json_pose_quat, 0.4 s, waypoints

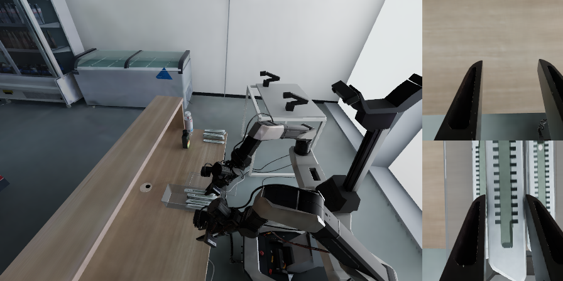R 499 -7 111, 65 10 -76, -5 -98 -17, 22. L 500 204 136, 71 -4 -70, -6 -100 0, 33. Camera 422 538 864, 8 -78 -62, -99 -11 0
{"right": {"position": [0.499, -0.007, 0.111], "rotation": [0.071, -0.935, 0.053, -0.342], "gripper": 0.022}, "left": {"position": [0.500, 0.204, 0.136], "rotation": [0.013, 0.922, -0.028, 0.386], "gripper": 0.033}}

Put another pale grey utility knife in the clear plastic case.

{"right": {"position": [0.500, 0.013, 0.101], "rotation": [0.072, -0.935, 0.053, -0.344], "gripper": 0.000}, "left": {"gripper": 0.034}}
